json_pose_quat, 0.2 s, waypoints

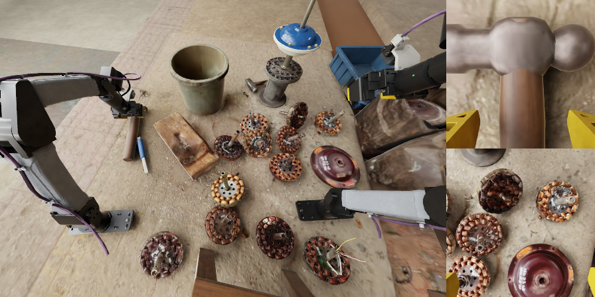R 277 -445 315, 46 -1 -89, 1 -100 1, 93. L 455 381 38, 27 3 -96, 8 -100 -1, 64. Camera -33 -5 617, 45 -5 -89, -5 -100 3
{"right": {"position": [0.277, -0.445, 0.315], "rotation": [0.005, 0.972, 0.008, 0.236], "gripper": 0.093}, "left": {"position": [0.455, 0.381, 0.038], "rotation": [0.011, -0.990, -0.037, -0.138], "gripper": 0.064}}

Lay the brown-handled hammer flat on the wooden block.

{"left": {"position": [0.462, 0.383, 0.019], "rotation": [0.008, -0.990, -0.037, -0.138], "gripper": 0.065}}
